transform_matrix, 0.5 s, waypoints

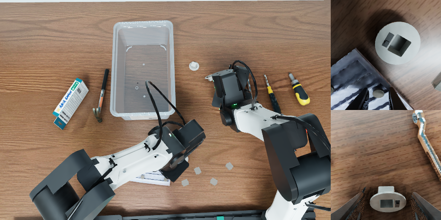R 410 -174 21, 60 -18 -78, -27 -96 1, 47. L 175 26 26, -1 1 -100, -68 -73 0, 20. Camera 24 4 926, 34 3 -94, 0 -100 -3
right matrix: 0.752 -0.266 0.603 0.410 -0.200 -0.964 -0.176 -0.174 0.628 0.012 -0.778 0.021; gripper: 0.047
left matrix: 0.735 -0.678 -0.014 0.175 -0.678 -0.735 0.008 0.026 -0.016 0.003 -1.000 0.026; gripper: 0.020

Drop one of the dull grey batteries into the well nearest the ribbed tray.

right matrix: 0.751 -0.267 0.604 0.410 -0.202 -0.964 -0.175 -0.174 0.629 0.009 -0.777 0.021; gripper: 0.048
left matrix: 0.733 -0.680 -0.019 0.175 -0.680 -0.733 0.013 0.027 -0.023 0.004 -1.000 0.024
